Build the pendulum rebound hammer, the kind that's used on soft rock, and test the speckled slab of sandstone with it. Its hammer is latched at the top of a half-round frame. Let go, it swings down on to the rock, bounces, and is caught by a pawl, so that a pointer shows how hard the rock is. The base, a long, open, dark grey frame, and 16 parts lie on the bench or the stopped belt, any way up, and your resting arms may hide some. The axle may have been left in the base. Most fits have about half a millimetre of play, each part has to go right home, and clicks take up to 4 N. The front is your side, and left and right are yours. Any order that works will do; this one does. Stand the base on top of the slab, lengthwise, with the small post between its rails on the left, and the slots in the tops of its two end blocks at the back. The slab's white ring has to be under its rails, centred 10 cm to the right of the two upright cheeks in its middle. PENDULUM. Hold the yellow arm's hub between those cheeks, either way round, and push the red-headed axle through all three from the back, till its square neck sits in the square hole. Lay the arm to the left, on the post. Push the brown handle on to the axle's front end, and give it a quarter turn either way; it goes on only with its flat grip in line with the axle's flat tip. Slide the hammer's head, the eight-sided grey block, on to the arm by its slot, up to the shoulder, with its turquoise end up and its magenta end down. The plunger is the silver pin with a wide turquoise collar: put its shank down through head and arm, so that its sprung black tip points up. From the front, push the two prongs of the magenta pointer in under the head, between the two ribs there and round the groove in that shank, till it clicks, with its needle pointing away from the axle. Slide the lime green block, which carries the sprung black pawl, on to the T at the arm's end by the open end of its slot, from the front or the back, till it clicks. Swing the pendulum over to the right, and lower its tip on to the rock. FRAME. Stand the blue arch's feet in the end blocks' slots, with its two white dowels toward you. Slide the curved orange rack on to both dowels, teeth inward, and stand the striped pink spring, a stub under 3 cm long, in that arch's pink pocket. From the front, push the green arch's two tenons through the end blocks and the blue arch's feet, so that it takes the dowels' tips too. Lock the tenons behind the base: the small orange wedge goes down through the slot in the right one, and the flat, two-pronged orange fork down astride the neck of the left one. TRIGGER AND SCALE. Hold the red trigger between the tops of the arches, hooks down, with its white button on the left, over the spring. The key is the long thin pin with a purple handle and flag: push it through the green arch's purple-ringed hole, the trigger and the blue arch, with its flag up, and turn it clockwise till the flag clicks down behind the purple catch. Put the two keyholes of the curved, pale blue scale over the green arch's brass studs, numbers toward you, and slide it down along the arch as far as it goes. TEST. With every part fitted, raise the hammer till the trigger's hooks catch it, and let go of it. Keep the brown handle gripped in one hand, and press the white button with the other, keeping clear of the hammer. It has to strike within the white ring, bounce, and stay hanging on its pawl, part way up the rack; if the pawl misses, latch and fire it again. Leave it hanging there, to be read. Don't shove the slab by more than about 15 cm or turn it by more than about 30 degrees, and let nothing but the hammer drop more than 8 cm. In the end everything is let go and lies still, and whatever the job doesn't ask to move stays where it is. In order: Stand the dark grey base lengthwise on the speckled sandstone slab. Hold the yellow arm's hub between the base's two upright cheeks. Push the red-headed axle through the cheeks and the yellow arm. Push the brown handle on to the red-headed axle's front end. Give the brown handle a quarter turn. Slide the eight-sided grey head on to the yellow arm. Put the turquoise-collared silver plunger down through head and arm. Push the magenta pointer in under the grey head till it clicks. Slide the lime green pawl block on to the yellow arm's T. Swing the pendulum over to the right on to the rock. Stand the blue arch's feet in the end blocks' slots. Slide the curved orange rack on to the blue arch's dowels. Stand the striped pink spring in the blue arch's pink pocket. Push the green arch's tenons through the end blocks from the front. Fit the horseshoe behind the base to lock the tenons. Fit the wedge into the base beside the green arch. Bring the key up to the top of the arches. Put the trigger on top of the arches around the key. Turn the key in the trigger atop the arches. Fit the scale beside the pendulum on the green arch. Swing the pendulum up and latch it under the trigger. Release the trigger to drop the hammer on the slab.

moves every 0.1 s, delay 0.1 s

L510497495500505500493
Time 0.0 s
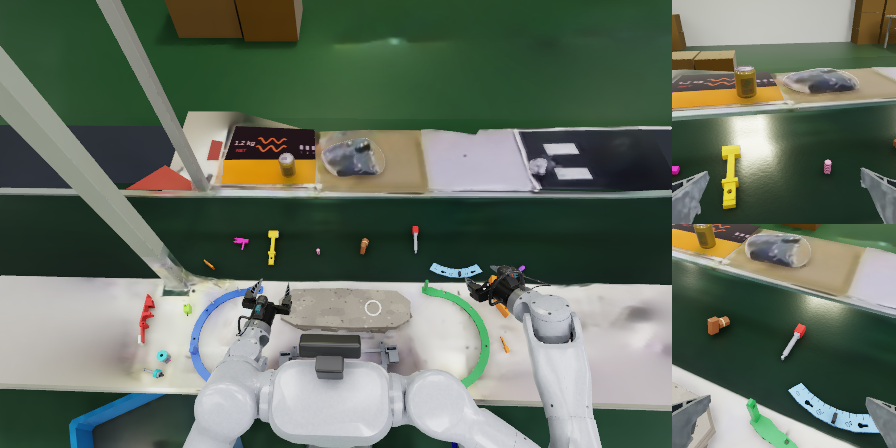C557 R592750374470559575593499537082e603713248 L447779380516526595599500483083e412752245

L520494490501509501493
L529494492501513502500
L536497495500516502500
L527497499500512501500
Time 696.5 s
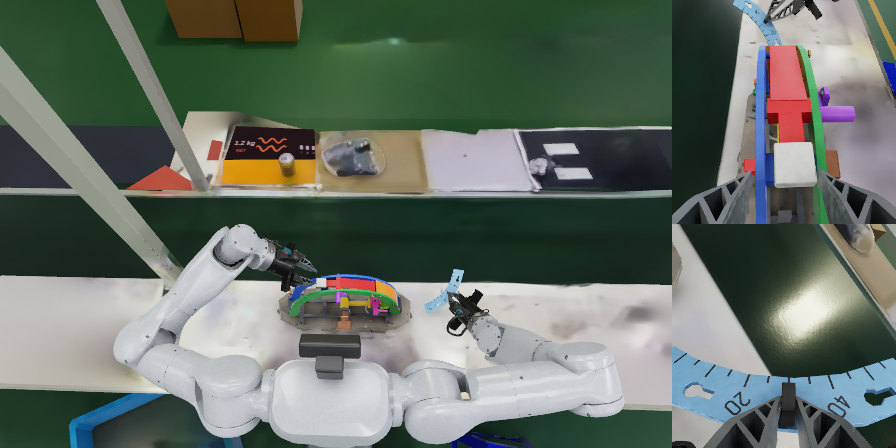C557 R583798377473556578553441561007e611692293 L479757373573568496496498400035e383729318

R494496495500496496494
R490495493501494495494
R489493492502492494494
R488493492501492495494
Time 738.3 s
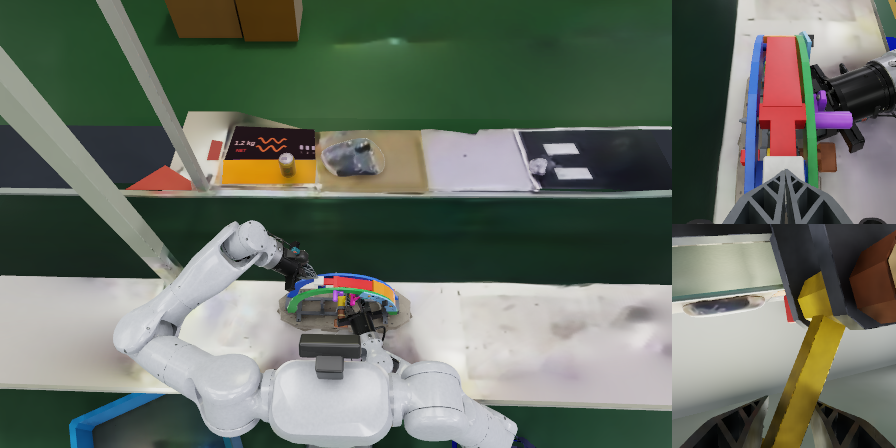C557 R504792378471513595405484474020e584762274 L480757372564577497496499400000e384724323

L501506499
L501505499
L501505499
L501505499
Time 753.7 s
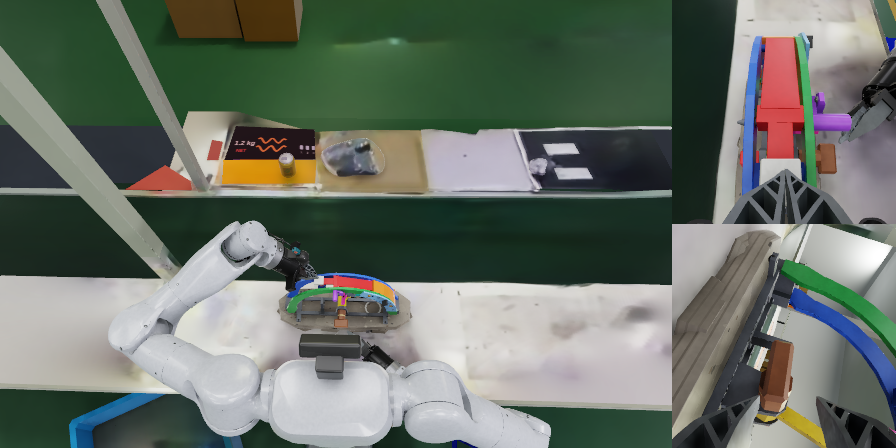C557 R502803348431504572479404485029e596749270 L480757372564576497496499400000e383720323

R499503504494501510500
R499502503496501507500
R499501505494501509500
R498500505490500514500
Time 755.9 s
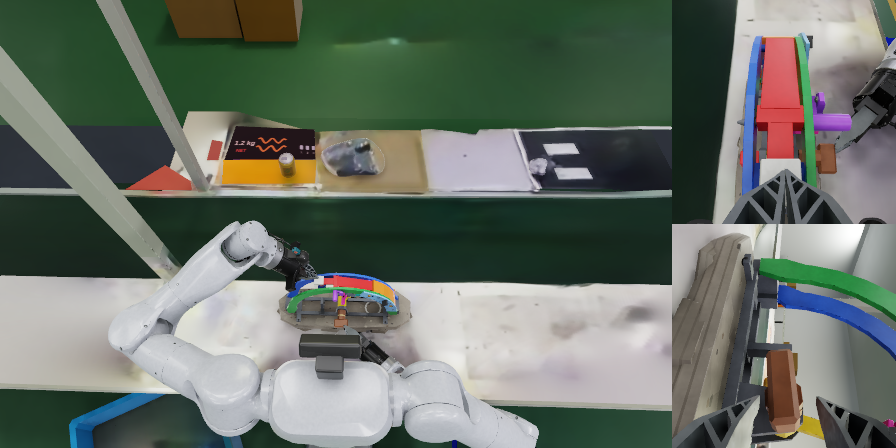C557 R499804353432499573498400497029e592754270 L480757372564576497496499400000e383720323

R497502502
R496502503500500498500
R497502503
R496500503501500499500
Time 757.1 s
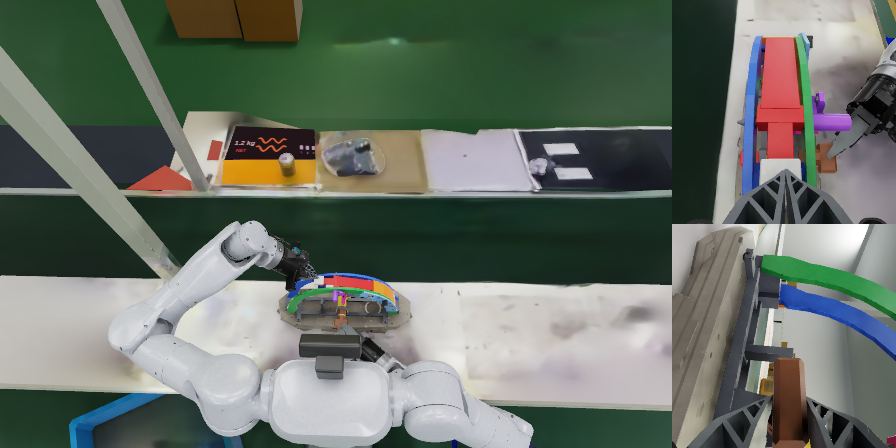C557 R496805356432500573495400495016e590756272 L480757372564576497496499400000e383720323

R500501499500500500485
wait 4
L500502500
L500504500
R500501500 L500506500
L500506500
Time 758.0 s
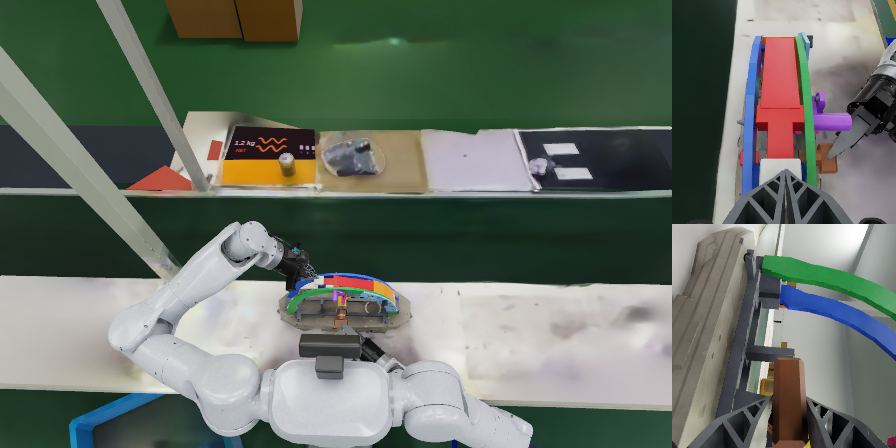C557 R496805356432499573495400494016e590756272 L480758372565576497496499400000e383720323

L500506500
L500506501
L500507500
L500505500
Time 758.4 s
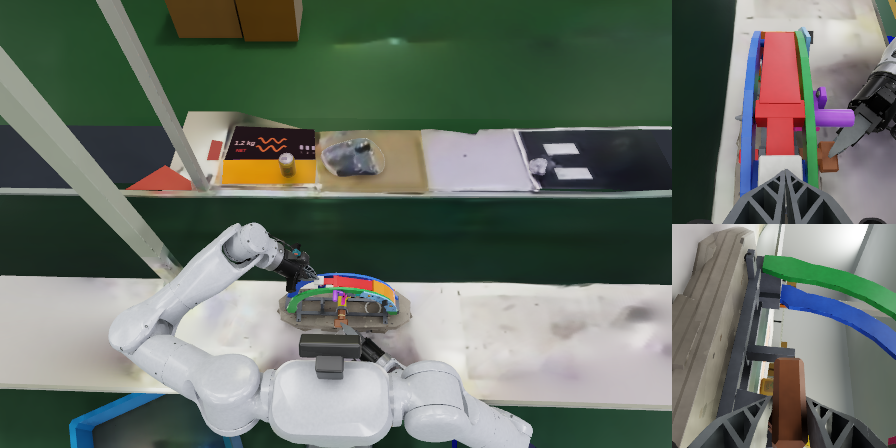C557 R496805356432500573495400494016e590756272 L480759372565576497496499400000e383720323

L500505500
L500506500
L499507500
L499506500
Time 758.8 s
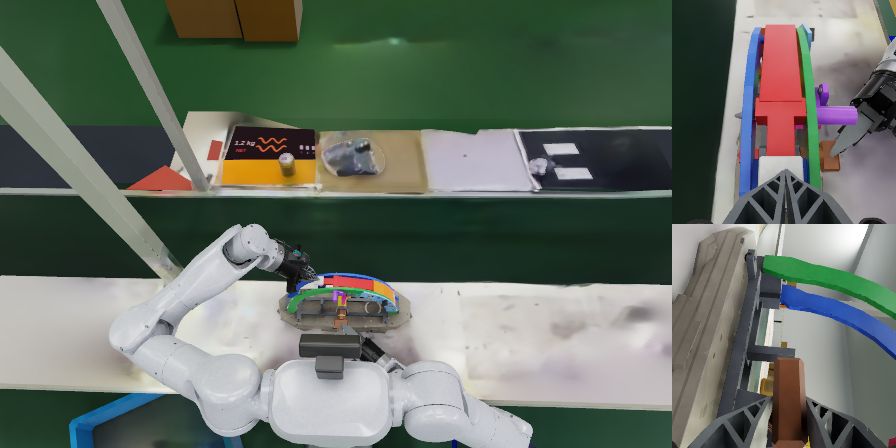C557 R496805356432500573495400494016e590756272 L481761372565576497496499400000e383721322

L499504500
L500503500
L500503500
L500503500
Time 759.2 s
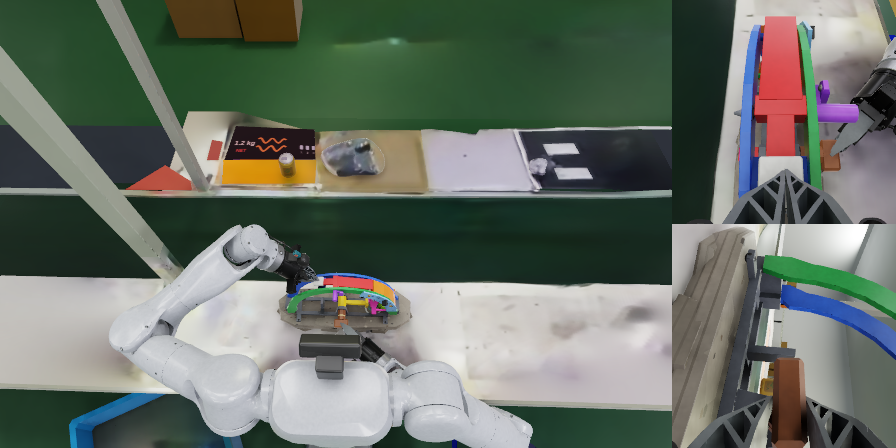C557 R496805356432500573495400494016e590756272 L480761372565576497496499400000e383721322

hold
hold
hold
hold
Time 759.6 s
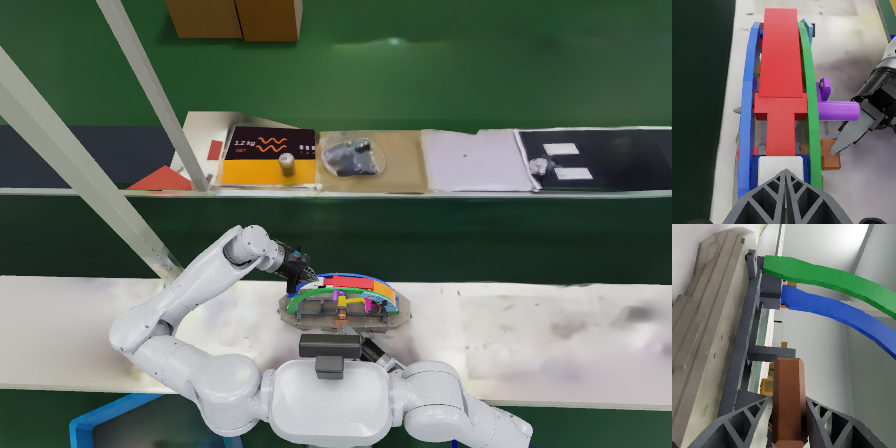C557 R496805356432500573495400494016e590756272 L480762372564576497496499400000e383721322

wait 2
R500500500500500500519 L500496500
R500500500500500500519 L500492500
R502500498500500500516 L499487500
R504500496 L499484500
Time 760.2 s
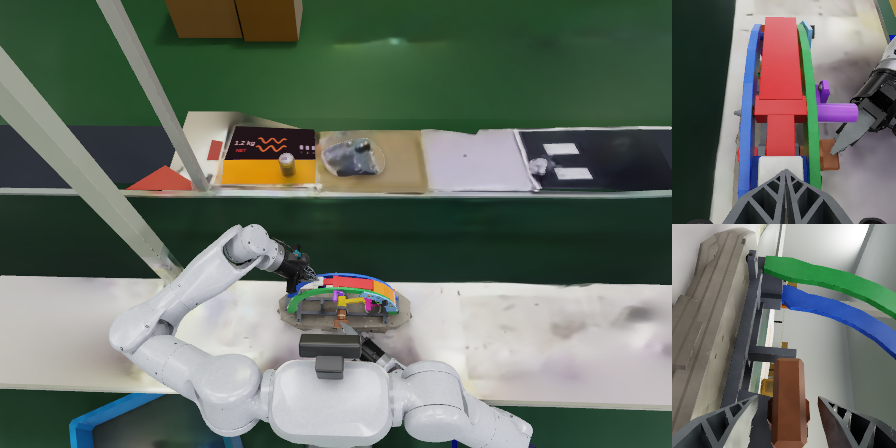C557 R496805355432500573495400495033e590756271 L480760372564576496496499400000e383720322

R504500496 L499489501
R506499495 L497489501501500500530
R508498493 L495488500501500500530
R510499492 L495486501501500500521
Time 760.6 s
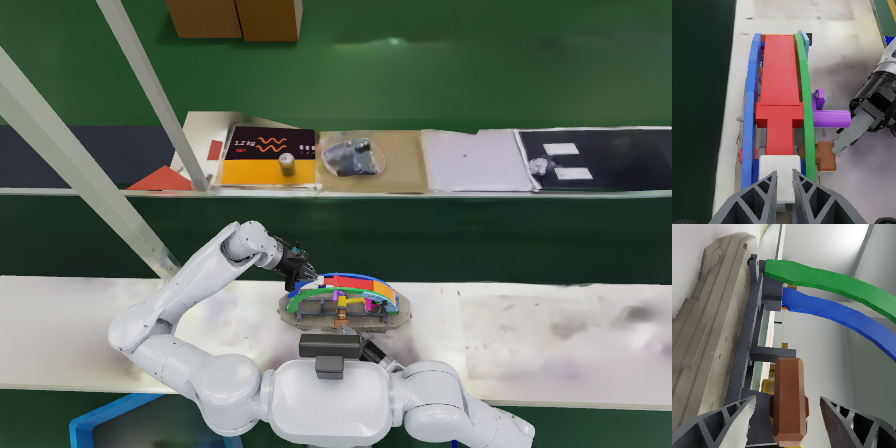C557 R498805353431500573495400495034e591755271 L479756372564577497496499400026e383719323

R509500493 L495488501
R507500495 L496490501
R507498496 L496491501
R508497497 L496492501
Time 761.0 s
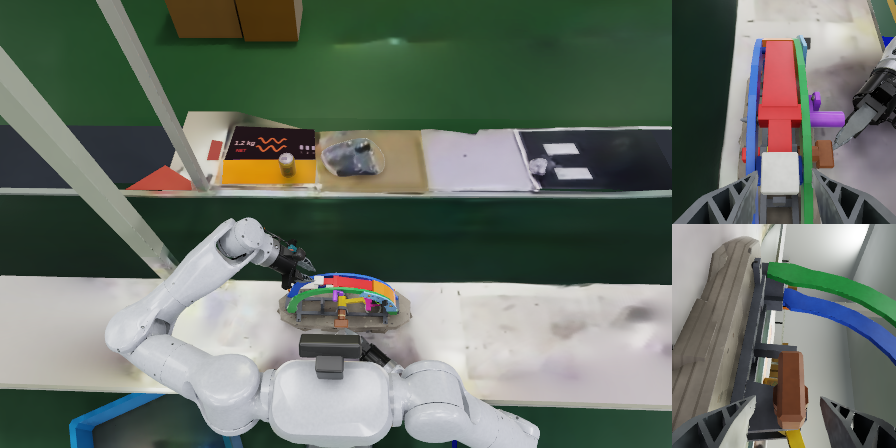C557 R500805350431500573495400495034e593753270 L478753372564577497496499400029e382718322

R508497498 L496492501
R508497498 L496493501
R507497498 L496493501
R506498499 L496494501
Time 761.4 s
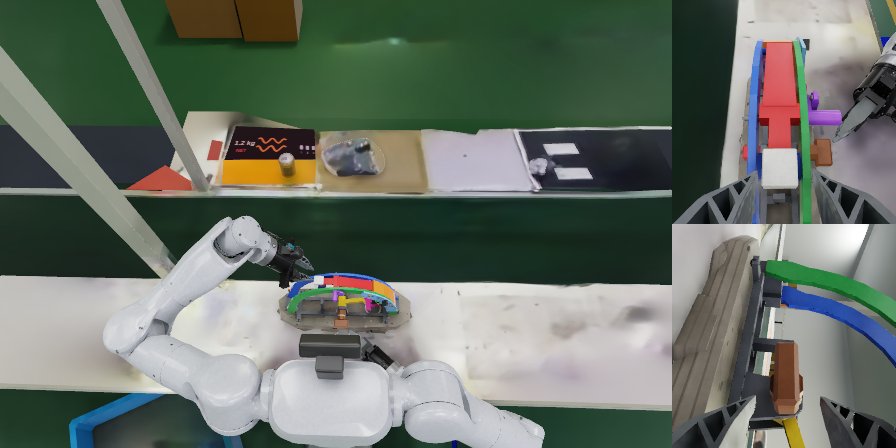C557 R503805349431500573495400495034e594751269 L477751372564577497496499400029e382717322

R506498499 L497494501
R506497499 L497494501e498492498
R506497498 L497494501e498491498
R506497499 L496495501
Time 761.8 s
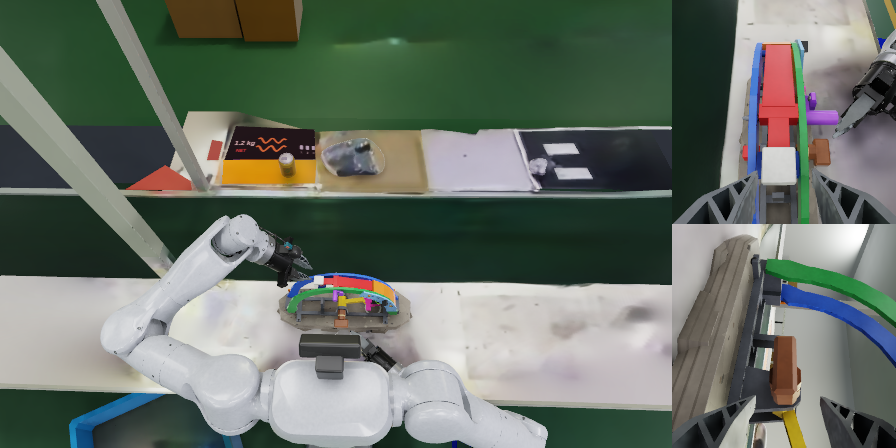C557 R504804348431500573495400495034e596750269 L476750372564577496496499400029e381715321

R506498499 L497494501
R506498499 L497494500
R506498498 L497495500
R506497498 L497495501
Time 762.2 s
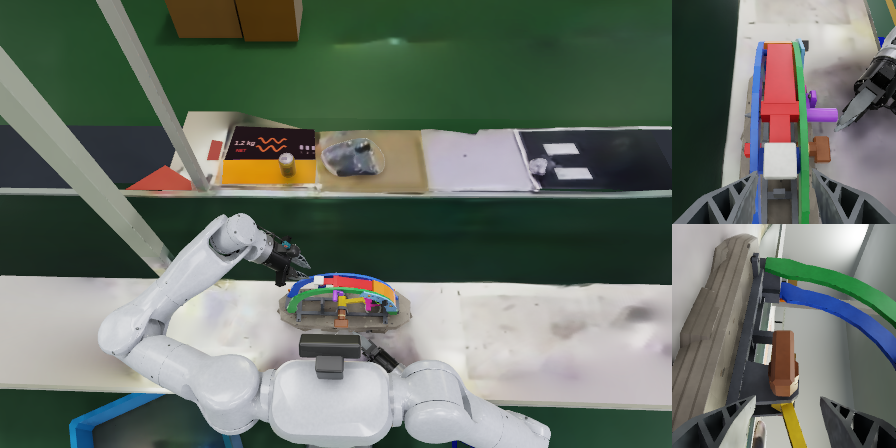C557 R506804347431500573495400495034e597748269 L474749372564577497496499400029e381714321

R505497499 L497494501
R503498500 L498495501
R502498501 L499496501
R502498501 L500497500
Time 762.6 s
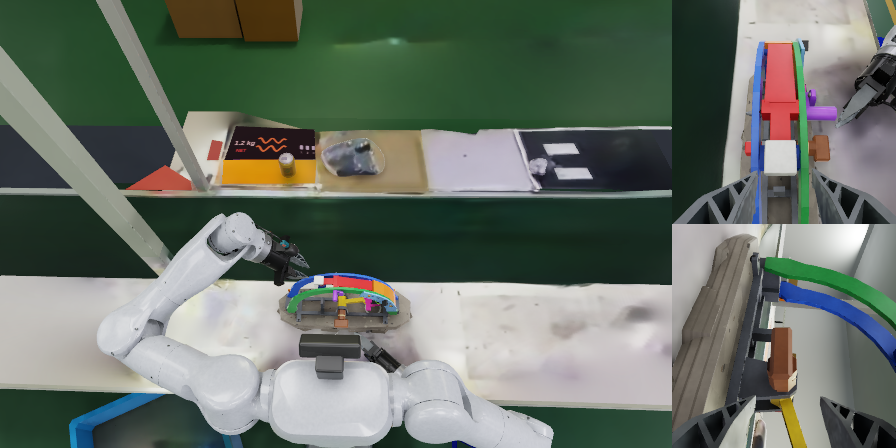C557 R507803346431500573495400495034e597747269 L474748373564577497496499400029e381714320

R502498501 L500497500
R501499501
R501499501
hold
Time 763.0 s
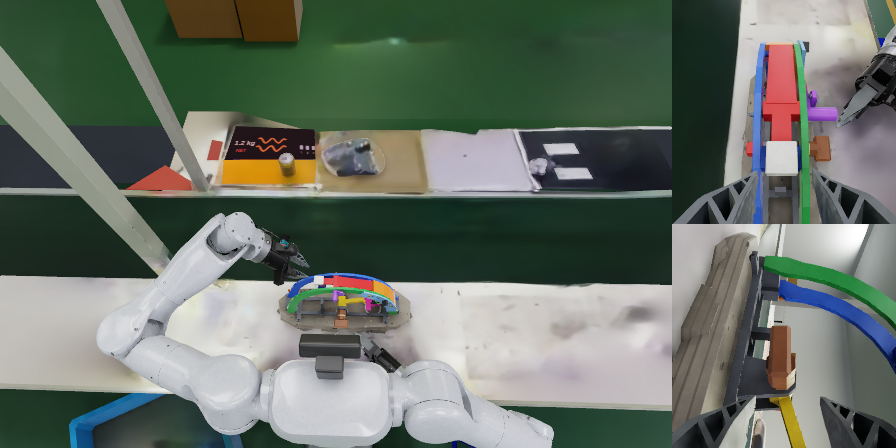C557 R507803347432500573495400495034e597747269 L474748373564577497496499400029e381714320

hold
hold
hold
hold
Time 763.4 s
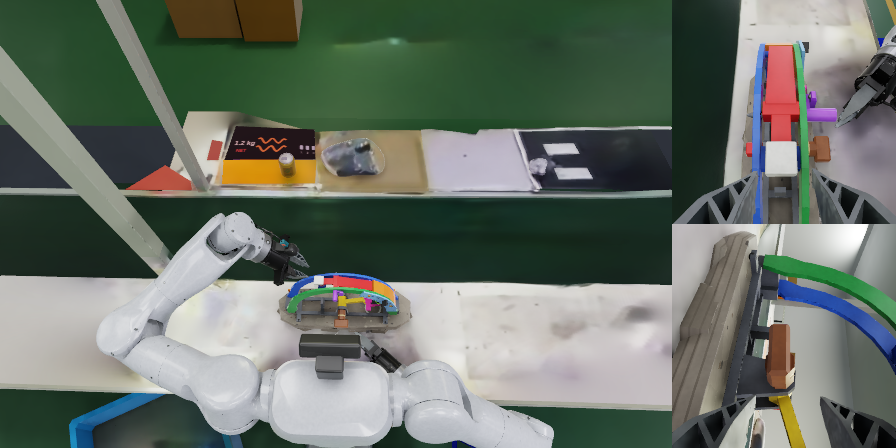C557 R508803347432500573495400495034e597747269 L474747373564577497496499400029e381714320

hold
hold
hold
hold
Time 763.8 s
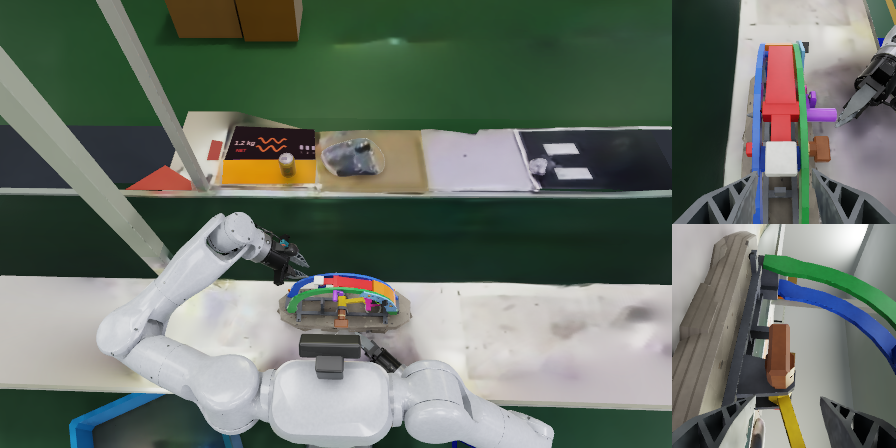C557 R508803347432500573495400495034e597747269 L474747373564577497496499400029e381714320

hold
hold
hold
hold
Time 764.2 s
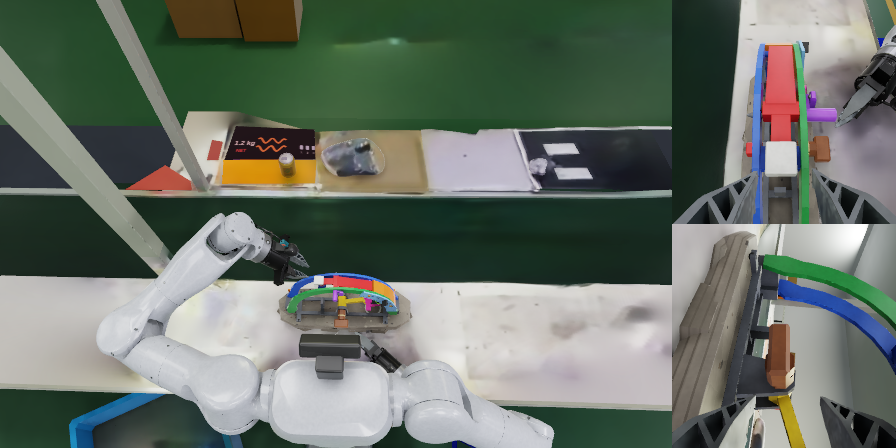C557 R508803347432500573495400495034e597747269 L474747373564577497496499400029e381714320

done
